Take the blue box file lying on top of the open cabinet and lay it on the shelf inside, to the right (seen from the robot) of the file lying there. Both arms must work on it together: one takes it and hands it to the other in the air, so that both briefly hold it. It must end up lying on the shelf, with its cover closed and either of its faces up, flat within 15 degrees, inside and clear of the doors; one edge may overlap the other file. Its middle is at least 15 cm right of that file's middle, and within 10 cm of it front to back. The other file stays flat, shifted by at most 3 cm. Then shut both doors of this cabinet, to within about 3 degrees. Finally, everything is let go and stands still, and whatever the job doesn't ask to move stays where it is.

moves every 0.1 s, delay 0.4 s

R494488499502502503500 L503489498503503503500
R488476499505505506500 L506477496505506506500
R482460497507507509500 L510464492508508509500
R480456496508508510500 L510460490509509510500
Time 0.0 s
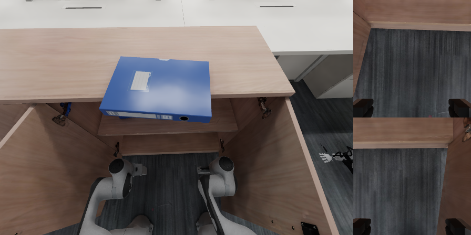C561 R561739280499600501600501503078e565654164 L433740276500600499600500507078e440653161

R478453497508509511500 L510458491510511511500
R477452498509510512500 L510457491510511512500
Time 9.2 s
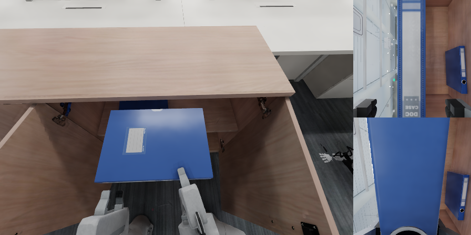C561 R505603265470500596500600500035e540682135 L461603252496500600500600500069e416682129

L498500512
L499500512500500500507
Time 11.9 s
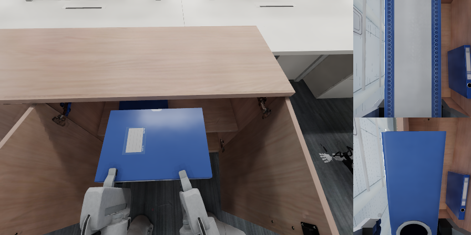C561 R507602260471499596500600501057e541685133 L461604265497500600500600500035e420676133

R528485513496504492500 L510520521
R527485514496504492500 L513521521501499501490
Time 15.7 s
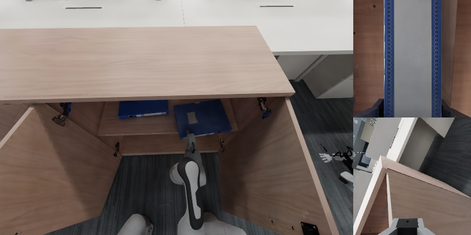C561 R610597260476548584543583465000e566659155 L519687327483500599499600499035e507689172

R489506499 L501500491
R491506500499500501500 L502500486
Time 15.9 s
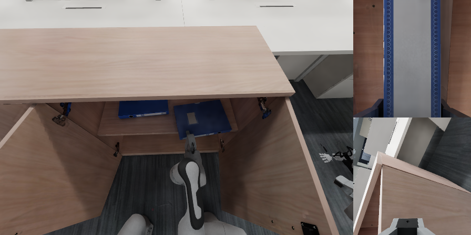C561 R609601258471549582542584465000e567660153 L519687327482500598500600500054e507689172

R493504501 L507499479500499499500
R493503501 L510499476
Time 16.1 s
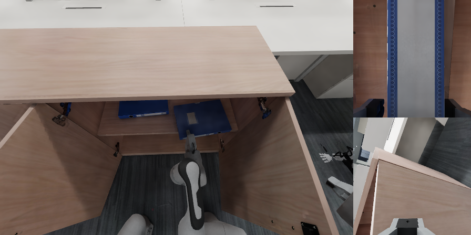C561 R607603258469549581541584465000e566661151 L519687327483500598500600500054e507689171

R492502501 L517499481499498494500
R492503500 L521500488498497488500
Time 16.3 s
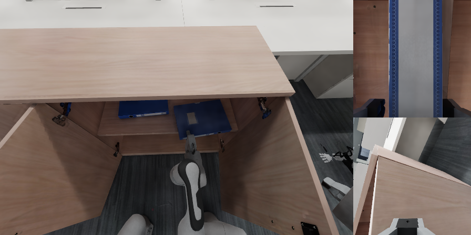C561 R605604258468549581540584464000e566662150 L520687325483500599500600500054e506689169

R496503501 L525500497497495485482
R499502501 L527500501497495483482
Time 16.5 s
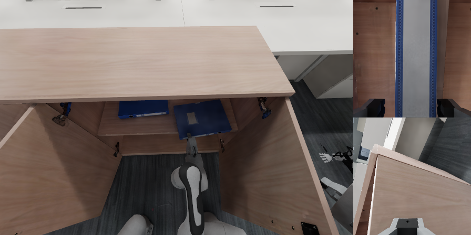C561 R604604258468549581540585465000e565662150 L522687320482500598501600500054e503687165

L523500505497495483460
L518500508497495483471
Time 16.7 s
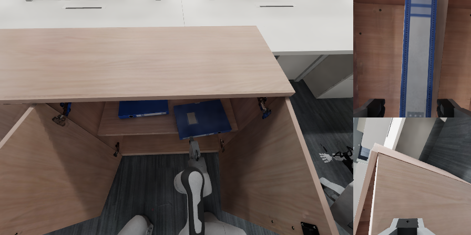C561 R602604258468549581540584465000e564662149 L526686317481503598511599500054e500684163

L510500510497495483482
L506501509497495484500
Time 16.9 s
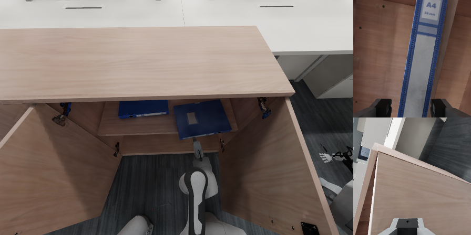C561 R602604258468549581540584465000e564663149 L532686317478507597524597498029e498680164

L503502509497495484500
L504501510498496483500
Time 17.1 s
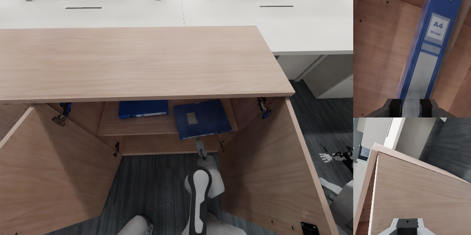C561 R602604258468549581540584464000e564663149 L535686319475512596537593498000e497678167

L503500512498496483500
L502502513497496484500
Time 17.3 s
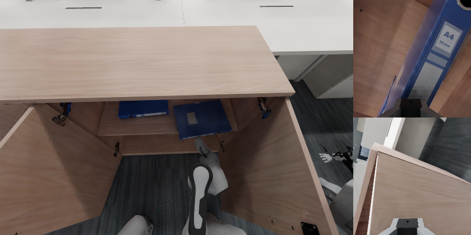C561 R602604258468549581540584464000e564663149 L536686321474517595549587498000e497676170

L502502513497495484500
L502501514497495483500
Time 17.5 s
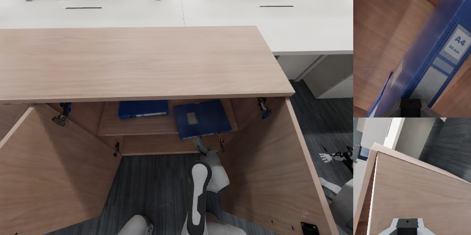C561 R602604258468549581540584464000e564663149 L537686323473522594560580499000e497674173

L503501514497496483500
L503502514497496484500
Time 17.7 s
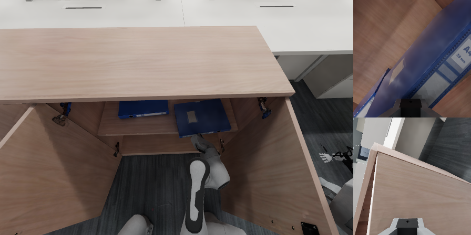C561 R602605258468549581540584464000e564663149 L537686326473527593570572499000e496673176

L502502513497496484500
L503502513497496483500
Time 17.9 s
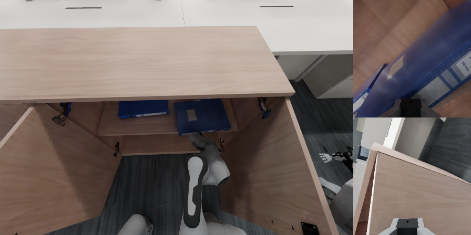C561 R602605258468549581540584464000e564663149 L537686329474532591579562502000e496671179

L502501513497496483500
L502501514497496484500
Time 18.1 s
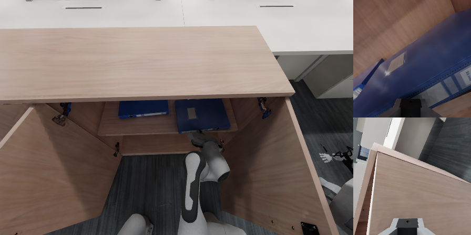C561 R602605258468550581540584464000e564663149 L537687332475537590586551503000e495670183

L503502513497496484500
L503502513497496483500
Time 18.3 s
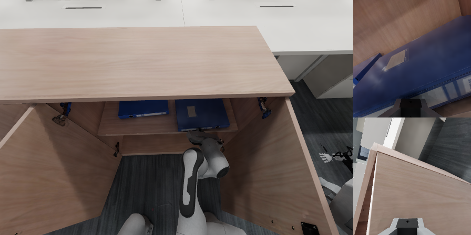C561 R602605258468550581540584464000e564663149 L537687334478541588592539505000e494669186

L502502513497496483500
L502502514498496484500
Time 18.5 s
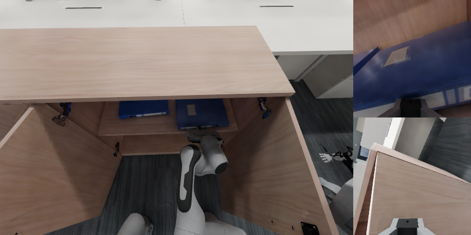C561 R602605258468550581540584464000e564663149 L537687338480545587596527508000e494668190

L503502508499498491500
L503502506
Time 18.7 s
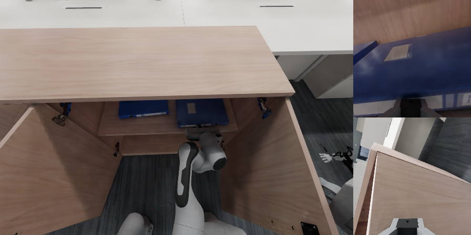C561 R602605258468550581540584464000e564663149 L537687340483549585598514511000e493667193

L503501506
L502500508
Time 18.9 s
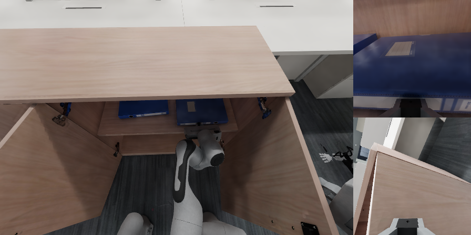C561 R602605258468550581540584464000e564663149 L537687343487552584599501514000e492666196

L502500507
L503501505
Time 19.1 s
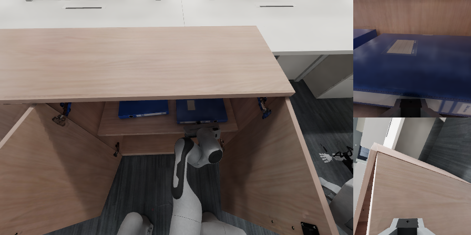C561 R602605258468550581540584464000e564663149 L537688344488553584599499515000e492666198

L502501506
L501501508
